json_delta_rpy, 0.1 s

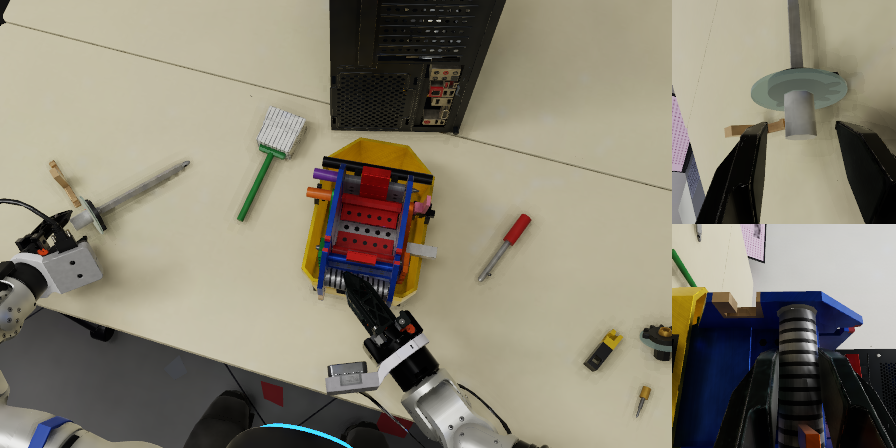R 272 14 168, 60 80 2, -2 -1 100, 21. L 264 396 41, 83 1 -55, -50 -43 -75, 40. Camera 81 -28 942, 31 10 -95, 30 -96 0

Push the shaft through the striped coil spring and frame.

{"right": {"grip": 0.00}, "left": {"position": {"x": 2.7, "y": 0.3, "z": -1.7}, "grip": 0.49}}
